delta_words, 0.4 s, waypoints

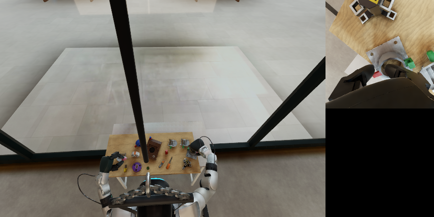R 238 951 434, 2 99 -11, -68 9 72, 18, tips -26 67 124, -25 93 122, -58 39 53. L -225 848 341, 75 50 43, 5 -70 71, 13, tips 12 72 123, 11 87 122, 46 35 50. Camera 1056, 1 75 66, 100 -1 0

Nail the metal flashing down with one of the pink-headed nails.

R left 1 down 10 near 1 cw 1 close 4t500499500i500500500 L right 0 tipaway 0 close 13t500500500i500500500
